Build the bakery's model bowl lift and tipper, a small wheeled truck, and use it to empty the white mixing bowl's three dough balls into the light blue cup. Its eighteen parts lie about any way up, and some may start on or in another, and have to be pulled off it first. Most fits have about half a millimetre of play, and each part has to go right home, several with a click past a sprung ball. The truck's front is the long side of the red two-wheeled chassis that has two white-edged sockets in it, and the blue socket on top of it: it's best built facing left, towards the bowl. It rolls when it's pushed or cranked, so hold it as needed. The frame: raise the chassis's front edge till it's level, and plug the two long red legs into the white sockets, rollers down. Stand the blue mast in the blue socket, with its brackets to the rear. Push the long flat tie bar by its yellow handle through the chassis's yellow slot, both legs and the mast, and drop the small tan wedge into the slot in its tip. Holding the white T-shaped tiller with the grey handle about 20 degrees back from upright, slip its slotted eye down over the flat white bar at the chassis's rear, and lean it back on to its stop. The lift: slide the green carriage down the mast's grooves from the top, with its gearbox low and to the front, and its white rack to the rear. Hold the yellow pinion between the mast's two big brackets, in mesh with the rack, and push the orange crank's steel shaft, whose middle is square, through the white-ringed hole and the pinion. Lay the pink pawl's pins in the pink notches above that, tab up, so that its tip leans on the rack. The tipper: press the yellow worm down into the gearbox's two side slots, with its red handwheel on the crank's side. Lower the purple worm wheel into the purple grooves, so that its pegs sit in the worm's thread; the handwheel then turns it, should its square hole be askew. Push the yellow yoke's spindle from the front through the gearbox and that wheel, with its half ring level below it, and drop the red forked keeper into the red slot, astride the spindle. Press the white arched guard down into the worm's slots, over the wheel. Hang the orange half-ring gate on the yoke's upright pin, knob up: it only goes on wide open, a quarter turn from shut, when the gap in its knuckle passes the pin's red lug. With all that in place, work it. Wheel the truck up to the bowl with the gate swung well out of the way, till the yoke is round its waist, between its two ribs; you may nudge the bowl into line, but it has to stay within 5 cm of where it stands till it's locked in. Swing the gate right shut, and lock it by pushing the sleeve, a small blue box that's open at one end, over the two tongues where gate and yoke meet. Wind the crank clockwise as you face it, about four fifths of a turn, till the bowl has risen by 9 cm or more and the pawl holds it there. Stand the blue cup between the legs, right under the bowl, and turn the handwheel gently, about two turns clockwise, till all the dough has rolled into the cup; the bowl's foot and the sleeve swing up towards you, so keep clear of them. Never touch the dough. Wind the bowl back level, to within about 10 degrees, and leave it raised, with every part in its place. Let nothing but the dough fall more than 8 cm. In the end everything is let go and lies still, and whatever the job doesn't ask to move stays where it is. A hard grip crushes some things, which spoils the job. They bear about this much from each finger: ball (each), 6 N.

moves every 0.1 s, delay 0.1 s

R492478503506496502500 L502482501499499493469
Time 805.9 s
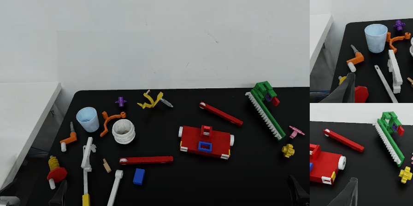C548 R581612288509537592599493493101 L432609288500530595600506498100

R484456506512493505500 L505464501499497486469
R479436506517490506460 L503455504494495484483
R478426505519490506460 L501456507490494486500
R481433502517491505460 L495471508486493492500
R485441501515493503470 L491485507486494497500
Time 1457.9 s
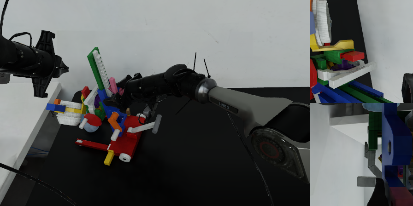C548 R461604354411538525473500404056 L438574351505569572516428568000

R501512499 L520540494476494485500
R501512499 L518538492477495487500
R501512499 L516535490479497490500
R501512499 L513531489481498493500
R501512499 L511528488483499495500
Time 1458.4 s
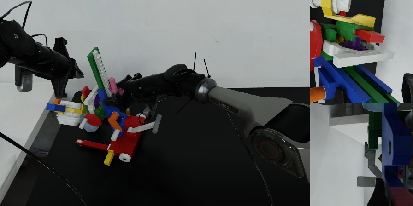C548 R461604354411538525473500404056 L443583354513580559495441581000

R501512499 L510526487484500496500
R501512499 L509524486485501497500
R501512499 L509524485486501497500
R501512499 L509523485486501497500
R501512499 L508523485486501497500
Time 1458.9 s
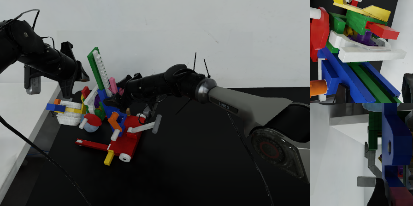C548 R461604354411538525473500404056 L445587355516583553488448585000

R501512499 L507520485487502499500
R501512499 L505518484489502500500
R501512499 L504516484490503500500
R501512499 L504515484490503501500
R501512499 L503515484490503501500
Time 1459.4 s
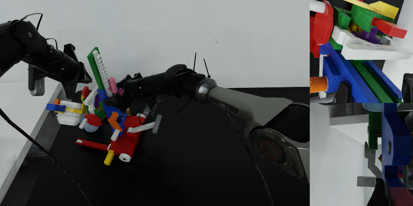C548 R461604354411538525473500404056 L446589356517584551485451586000

R501512499 L503515484490503501500
R501512499 L502513486492503501500
R501512499 L501510489494502501500
R501512499 L501507493496502501500
R501512499 L500505495
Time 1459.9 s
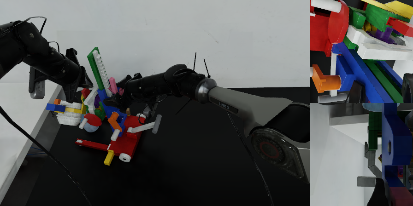C548 R461604354411538525473500404056 L447592352518588544487458590000

R501512499 L500503498
R501512499 L499502499
R501512499497500498490
R501512499
R501512499
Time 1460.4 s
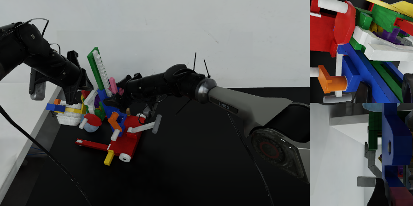C548 R461604354411538525472500404056 L447593352518589542488459591000

R502512501
R502512501
R502512501 L500505500
R502512500 L500510500
R501511500 L500513500
R501511500 L499512502
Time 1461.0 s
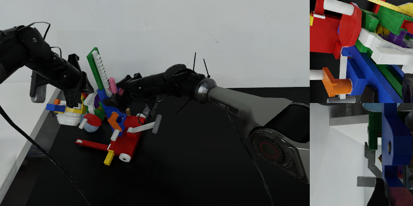C548 R460604353411539526472500404056 L447595350518590541488461591000

R501511500 L500509502
R501511500 L500507501501500499500
R501511500 L501506501500500499500
R501511500 L501506500499500499500
R501511500 L500508499498499499500
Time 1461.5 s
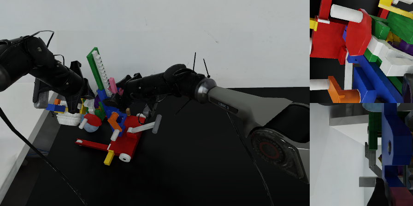C548 R460604353411539526472500404056 L447600350518590540490461592000

R502511500 L500511498497499499500
R502511500 L500514496496499499500
R501511500 L500517495495499499500
R501511500 L500520494493499499500
R501511500 L500523493492499500500
R501511500 L500526491491500500500
R501511500 L500529490490500500500
R501511500 L500532489489500500500
R501511500 L500534488488500500500
R501511499 L500534488489500500500
R501511500 L500533489489500500500
R501512500 L500533490489500500500
R501511500 L500532490489500500500
R501511499 L500533489489500500500
R501511499 L500533489489500500500
R501511500 L500522492492499500500
R501511500 L500511496495499499500
R501511500 L500501499497499499500
R501511500 L501491501500499499500
R501511500 L501482504502499499500
R501511500 L500472507506498498500
R501511500 L500476507506498499500
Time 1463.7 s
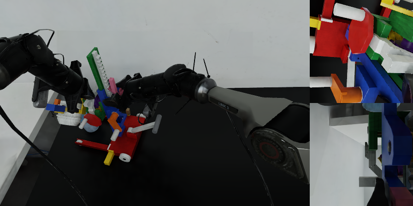C548 R460604353411539526472500404056 L447598349518591538490463592000

R501511500 L500482506504498499500
R501511500 L500487503503498499500
R501511499 L500489502503499499500
R501511499 L499491502
R501511500 L499491502
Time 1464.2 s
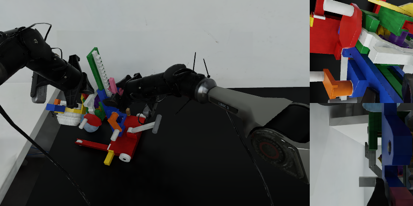C548 R460604353411539526472500404056 L447596351518590541489461591000

R501511500 L500491502
R501511500 L500492501
R501511500 L500495501
R501511499
R501511499
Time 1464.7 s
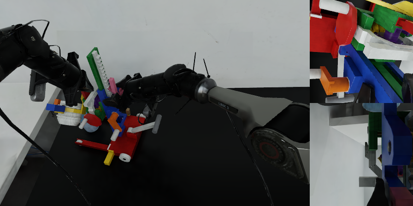C548 R460604353411539526472500404056 L447593351518589543489459590000

R501511500
R501511500 L497490498506503503500
R501511500 L494479496512506507500
R501511500 L490474494516509511532
R501511500 L487474494517511513532
R501511499 L486479493516511515520
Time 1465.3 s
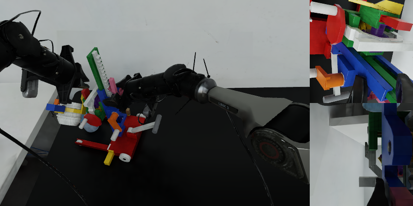C548 R460604353411539526472500404056 L446585349517584552496447585020

R501511499 L486481493516511516500
R501511500 L485483493516510517500
R501511500 L485485494516510518500
R501511500 L485487494515510518500
R501511500 L485488494514510519500
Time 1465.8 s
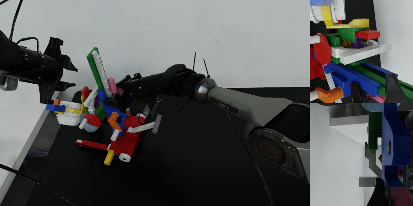C548 R460604353411539526472500404056 L442576345510572568520431570031

R501511500 L486491494513510520500
R501511500 L486493495513510520500
R501511500 L487496496512510521500
R501511500 L488497496512510521500
R501511500 L489499496511510522500
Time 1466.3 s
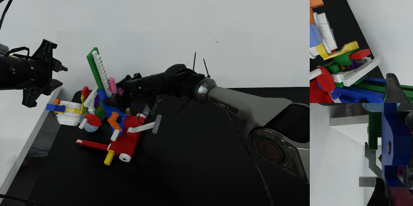C548 R460604353411539526472500404056 L438572342504561579545428553031

R501511499 L489501496511510522500
R501511500 L490504497510510523500
R501511500 L490507498509510523500
R501511500 L492509498508510523500
R501511500 L493511498508510523500
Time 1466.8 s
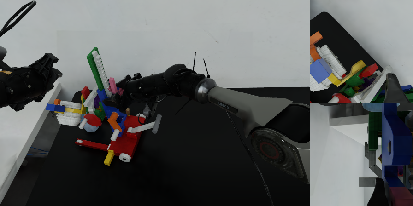C548 R460604353411539526472500404056 L435573340500550586570438536031

R501511499 L494514498507510524500
R501511499 L495516499506510524500
R501511499 L496519498505510524500
R501511500 L498520498505511523500
R501511500 L500523497504512523500
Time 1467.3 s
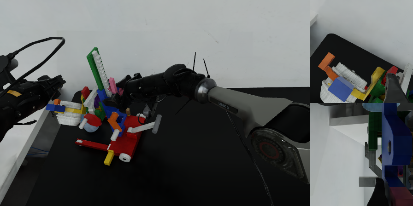C548 R460604353411539526472500404056 L433580338498543590589460521031

R501511500 L501526497504512523500
R501511500 L502529496503512523500
R501511500 L504532495502513523500
R501511500 L505537494501512523500
R501511500 L505541493500512522500
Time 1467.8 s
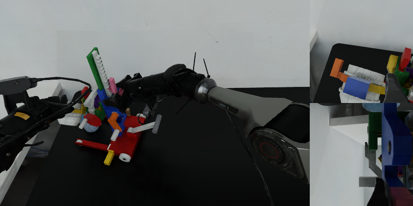C548 R460604353411539526472500404056 L434590335502539592599488503031

R501511500 L506542491499512520500
R501511499 L508538491498512517500
R501511500 L507532492498511514500
R501511500 L507528492498509511500
R501511500 L506524492499508509500
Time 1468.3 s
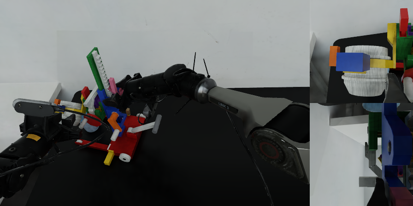C548 R460604353411539526472500404056 L436604331507541591599511488031

R501511500 L505521493499506507500
R501511500 L504518494499505506500
R501511500 L504516494498505505500
R501511499 L504516494498505505500
R501512499 L504516494498504504500
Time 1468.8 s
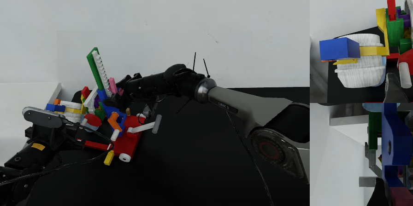C548 R460604353411539526472500404056 L438609329510542590596519481031

R501511500 L503516495498504504500
R501511500 L502514495499503504500
R501511500 L502511496499502503500
R501511499 L501509497
R501511499 L501508498
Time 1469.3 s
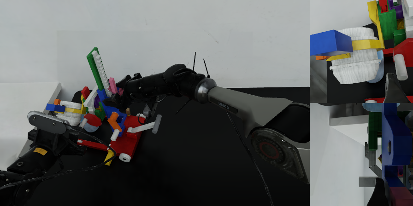C548 R460604353411539526472500404056 L438612327511543590595523477031

R501511500 L501508498
R501511500 L501507498
R501511500 L502507498
R501511500 L501506498
R501511500 L501504499
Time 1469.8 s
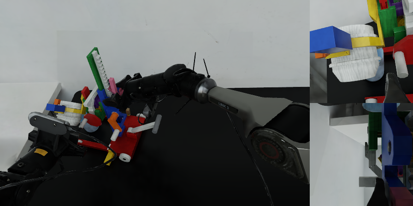C548 R460604353411539526472500404056 L438613327511544589594524477031

R501511500 L500502499
R501511499
R501511499
R501511500
R501511500 L501505507
R501511500 L502509513
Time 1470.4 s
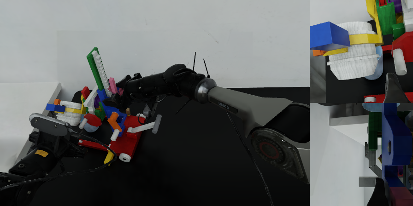C548 R460604353411539526472500404056 L438615327511544589594523477031

R501511499 L502511518500501500500
R501511500 L502508521
R501511500 L501502518
R501511500 L501500516
R501511500 L501499515
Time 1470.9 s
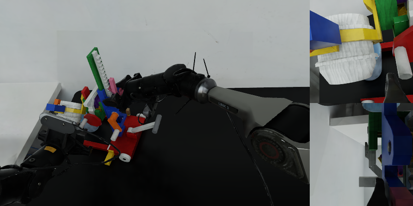C548 R460604353411539526472500404056 L439620332512546588594523475031

R501511500 L501500515
R501511499 L501499514
R501511499 L501499513
R501511500 L501497510
R501511500 L501497510
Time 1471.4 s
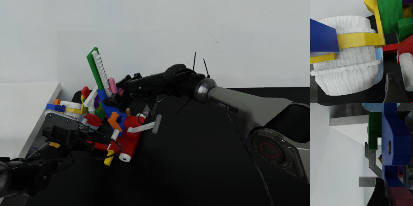C548 R460604353411539526472500404056 L439622336512546588594523475031

R501511500 L501498511
R501511499 L501497509
R501511500 L501496507
R501511500 L501495505
R501511500 L500495505
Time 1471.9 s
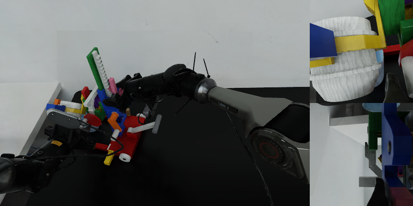C548 R460604353411539526472500404056 L440623337512546588594523475031

R501511500 L500495505
R501511500 L500495505
R501511500 L500496504
R501511499 L500498502
R501511499
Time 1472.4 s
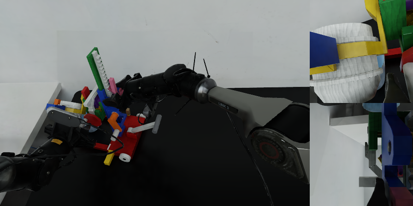C548 R460604353411539526472500404056 L440622338512545589594523476031

R501511499
R501511500
R501511500 L500499500500500500494
R501511500 L500500500499500500494
R501511500 L500500500499500500489
R501511500 L500500500499500500489
R501511500 L500501499499500500489
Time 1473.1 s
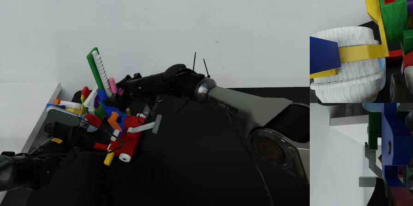C548 R460604353411539526472500404056 L440622339512544589594523476020

R501511499 L500501499499500500491
R501511499 L500501499499500500493
R501511500 L500501499500500500494
R501511500 L500501499500500500495
R501511500 L500500499500500500495
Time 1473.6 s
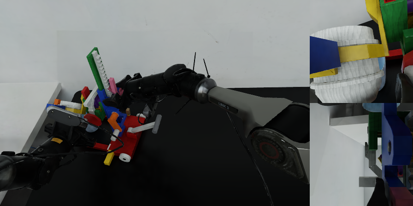C548 R460604353411539526472500404056 L440622339512545589594523476012

R501511500 L500500499500500500504
R501511500
R501511499
R501511499
R501511500
R501511500
R501511500
R501511500
R501514499 L501489504505500500500
R501517498497500498490 L503478508509501499500
R501523497496500497490 L505473509510501499500
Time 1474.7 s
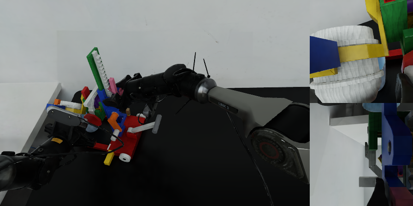C548 R460604353411539526472500404056 L440622339512545589594523476012

R501529496496500496490 L507469510511502499500
R500528496495500497490 L509471508510503499500
R500527495495499497490 L510473507509503500500
R499526495496499497490 L511475506508503500500
R499527494496499497490 L512478505506503500500
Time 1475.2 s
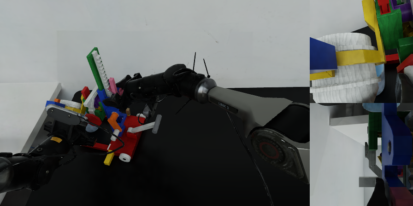C548 R460604353411539526472500404056 L441619338513543589594524475012

R498527494496499497490 L513482504505503501500
R498527494496499497490 L513485503504503501500
R498527493495499497490 L513488502503503502500
R497527492495498497490 L513491501501503502500
R497527493496498497490 L512494500500503502500
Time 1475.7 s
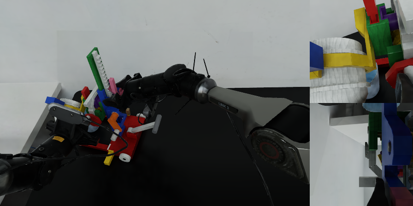C548 R460604353411539526472500404056 L444617338514543589594524474012

R497527493496499497490 L512497500499503502500
R497526493496499497490 L511498499499503502500
R497527493496499497490 L510500499499503502500
R498527493496499497490 L509501499498502502500
R499527494496499497490 L506501499
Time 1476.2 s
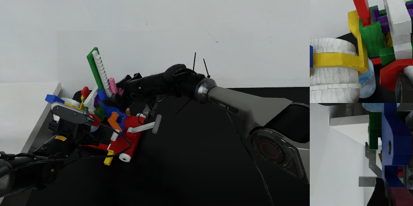C548 R460604353411539526472500404056 L446617337513544589594524474012

R500527495495499497490 L503501500499501501500
R499527495495499497490 L503501500
R499527495496499497490 L503501500
R499527496496499497490 L503501500
R499527496496499497490 L503501500
R499527495496499497490 L503501500
R499527496496499497490 L503501500
R499527496496499496490 L503500500
R499527496496499497490 L503500500
R499527496495500497490 L503500500
R499527496496500497490 L503500500
R499527496496499497490 L502500500
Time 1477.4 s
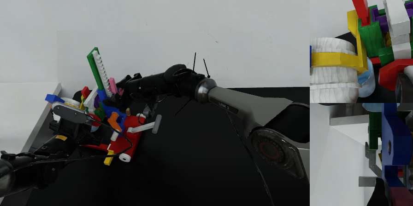C548 R460604353411539526472500404056 L446617337513545588594524474012

R499527495495499497490
R499527495495499497490
R499527496496499497490
R500521497496500498490 L505503498
R500515498497500499490 L508506496499500500500
R500522497496500497490 L509508495
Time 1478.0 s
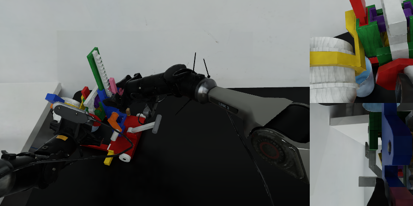C548 R460604353411539526472500404056 L447617337513545588593524474012

R500529496496499496490 L507509495498500500500
R501528497496500496490 L506509495
R501527497495500497490 L506510494
R501527497495500497490 L506512494
R501527496495499497490 L506514493498501501500
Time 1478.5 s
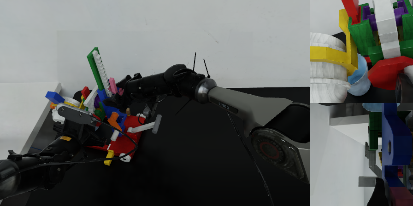C548 R461604353411539526472500404056 L449618336512546588594523475012

R501528497495500497490 L506515493497500500500
R501528497496500496490 L504515493497500501500
R502527498496500496490 L504516493497500500500
R502528498495500497490 L503517493497500500500
R502528498495500497490 L503518493496500500500
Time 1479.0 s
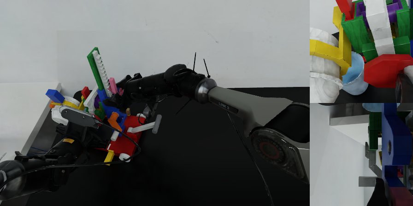C548 R461604353411539525472500404056 L450620336512545588594524475012

R502528498495500496490 L502519493496500500500
R503528498496500496490 L501519493496500499500
R503528499495500497490 L500519494496499499500
R503528499495500496490 L499519494496499499500
R503528499496500496490 L497519494496499500500
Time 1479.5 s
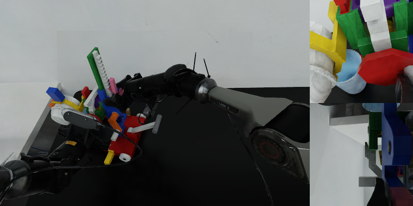C548 R461604353411539525472500404056 L450622336512545588594524475012

R503528499496500496490 L496518494497499499500
R504528500496501496490 L495519495496498499500
R504528500495500496490 L494518495497498499500
R504528499495500496490 L492517496497498499500
R504528499495500496490 L491517496497498499500
